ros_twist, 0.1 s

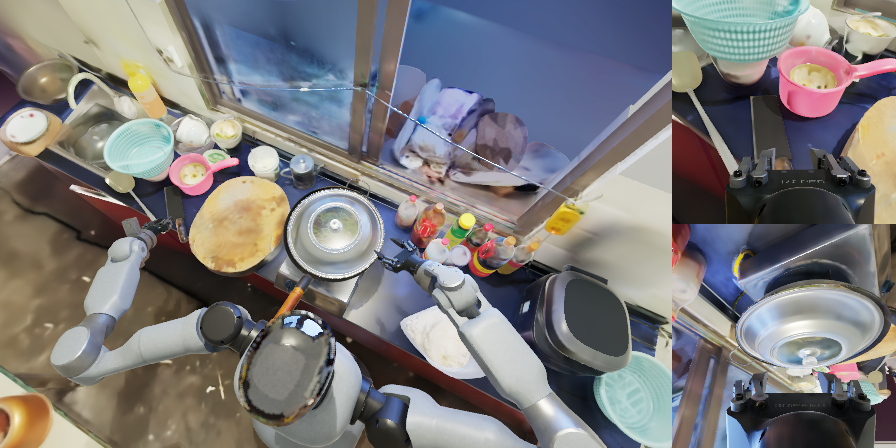R 407 -33 393, 35 70 -62, -90 44 -1, 61. L 228 789 136, 64 38 -67, 57 -81 10, 43. Camera 4 -78 1365, 37 19 -91, 46 -89 0

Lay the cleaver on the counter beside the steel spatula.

right_twist: {linear: {x: 0.000, y: 0.000, z: 0.000}, angular: {x: 0.00, y: 0.00, z: 0.00}}
right_gripper: {position: 0.061}
left_twist: {linear: {x: 0.001, y: -0.002, z: -0.008}, angular: {x: 0.00, y: 0.00, z: 0.00}}
left_gripper: {position: 0.044}
